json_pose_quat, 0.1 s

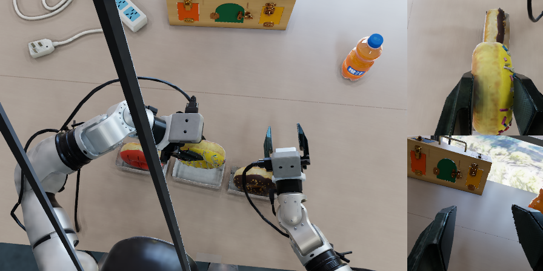R 370 -141 151, 96 27 -3, 27 -94 23, 52. L 287 9 163, 6 -74 -67, -99 -13 5, 30. Camera 94 -48 917, 28 7 -96, 25 -97 0
{"right": {"position": [0.370, -0.141, 0.151], "rotation": [0.015, -0.695, -0.179, -0.696], "gripper": 0.052}, "left": {"position": [0.287, 0.009, 0.163], "rotation": [0.285, 0.693, -0.595, 0.291], "gripper": 0.030}}

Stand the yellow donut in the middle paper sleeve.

{"right": {"position": [0.379, -0.162, 0.152], "rotation": [0.010, -0.697, -0.175, -0.695]}, "left": {"position": [0.280, 0.010, 0.159], "rotation": [0.278, 0.680, -0.616, 0.284], "gripper": 0.000}}
